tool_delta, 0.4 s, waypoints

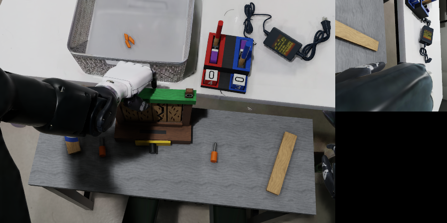R 368 833 218, -32 55 77, 12 -78 61, 21, tips -29 88 166, -31 134 176, -32 98 117, -51 101 113, -69 103 108. L -39 753 326, 26 97 -2, 30 -6 95, 40, tips -12 92 170, -14 149 179, 0 104 118, 20 108 119, 38 109 119. Camera 875, 0 93 36, 100 0 0

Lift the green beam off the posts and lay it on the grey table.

R500500500500500500507t500501500i500499500 L499500499499500500460t500505499i500494499
